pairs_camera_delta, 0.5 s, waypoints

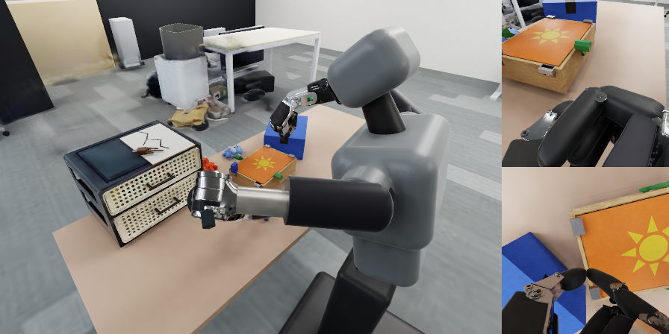R 135 -110 1060, 0 81 59, -79 36 -49, 0, tips 24 39 154, 9 47 146, -2 34 79, -16 33 80, -26 24 71. L 57 114 865, 33 -19 93, 93 21 -29, 25, tips -23 25 161, -10 59 148, 2 34 81, 17 33 81, 27 23 72. Camera 679, 0 -81 -59

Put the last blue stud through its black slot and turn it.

R: rotation rx=+0.0 ry=-0.1 rz=+0.0 grip=-1 thumb thumb_x=+0 thumb_y=+0 thumb_z=+0 index index_x=+0 index_y=-1 index_z=+0 | L: position x=+0 y=+51 z=+37 rotation rx=+0.2 ry=+0.0 rz=+0.0 grip=+12 thumb thumb_x=+0 thumb_y=-3 thumb_z=+1 index index_x=+0 index_y=+2 index_z=+0 middle middle_x=+0 middle_y=+0 middle_z=+0
